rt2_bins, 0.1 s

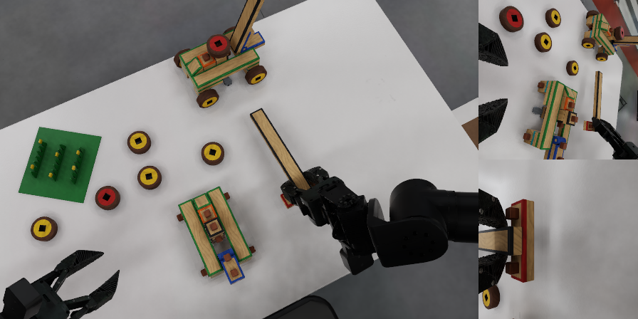R 409 -232 64, 60 1 -80, -5 100 -2, 31. L 402 179 112, 28 -77 -57, -94 -34 0, 44. Camera 221 -8 1004, 28 -13 -95, -43 -90 0

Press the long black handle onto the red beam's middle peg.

0 130 135 117 129 128 127 255 128 128 128 128 128 128 132
